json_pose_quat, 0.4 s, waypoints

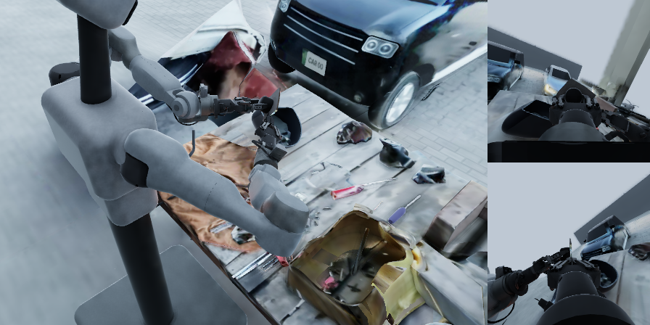R 539 -77 236, 71 70 10, 64 -57 -51, 5. L 560 -38 255, 85 -52 -5, -48 -82 32, 59. Camera -279 -880 1029, 49 56 -66, 75 -66 0
{"right": {"position": [0.539, -0.077, 0.236], "rotation": [0.456, -0.665, -0.082, -0.586], "gripper": 0.005}, "left": {"position": [0.560, -0.038, 0.255], "rotation": [0.292, 0.721, -0.079, 0.624], "gripper": 0.059}}

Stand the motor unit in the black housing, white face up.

{"right": {"rotation": [0.456, -0.665, -0.081, -0.586], "gripper": 0.000}, "left": {"rotation": [0.292, 0.720, -0.079, 0.624], "gripper": 0.089}}
